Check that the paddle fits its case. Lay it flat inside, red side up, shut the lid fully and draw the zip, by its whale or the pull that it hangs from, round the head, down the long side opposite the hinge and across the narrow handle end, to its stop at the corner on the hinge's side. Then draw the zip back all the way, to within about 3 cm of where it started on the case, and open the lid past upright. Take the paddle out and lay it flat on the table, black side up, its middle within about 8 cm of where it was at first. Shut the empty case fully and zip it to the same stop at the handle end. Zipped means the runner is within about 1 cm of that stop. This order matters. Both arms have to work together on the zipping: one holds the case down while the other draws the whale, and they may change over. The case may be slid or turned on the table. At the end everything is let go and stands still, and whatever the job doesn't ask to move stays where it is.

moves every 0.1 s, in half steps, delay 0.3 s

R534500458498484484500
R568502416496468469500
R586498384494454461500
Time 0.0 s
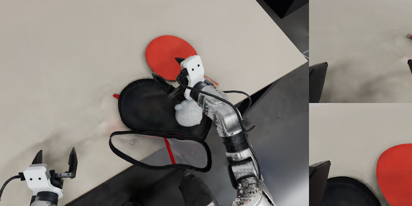C570 R505681341432525569574522564082e554677269 L435689286499530595599488505082e460681204

R584486380495452463500
R575484394494456468500
R568486408497464472500
R550484437499474480500
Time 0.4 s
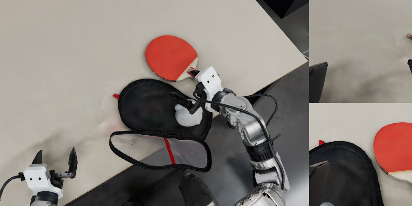C570 R518683327428541555564510576082e568673264 L435689286499530595599488505082e460681204

R540484457501482487500
R521486482503490495500
R512490496
R507492504
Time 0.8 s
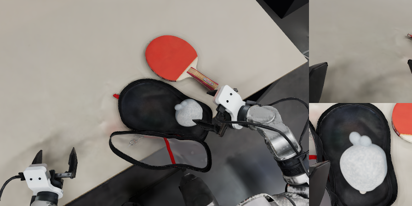C570 R529682311426556537547504588082e580664256 L435689286499530595599488505082e460681204

R508496505
R508496505
R508498505
R507498504
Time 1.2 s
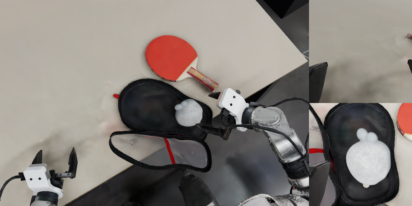C570 R530681309425556535544503590082e582662255 L435689286499530595599488505082e460681204

R506500502
R506502502
R503502502
hold
